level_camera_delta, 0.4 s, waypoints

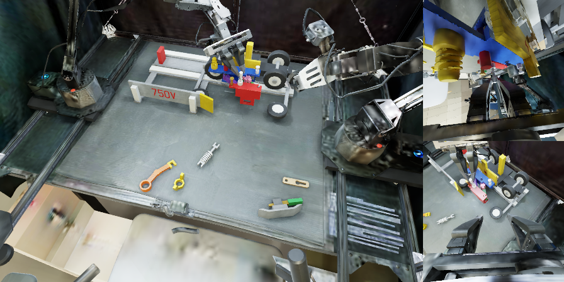R 234 498 577, -37 70 61, 86 0 52, 58. L 84 543 666, 40 73 -56, 86 -9 49, 10. Camera 708, -1 81 59, 100 1 0

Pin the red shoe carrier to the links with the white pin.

R497500501500501500501 L513492512499498498490
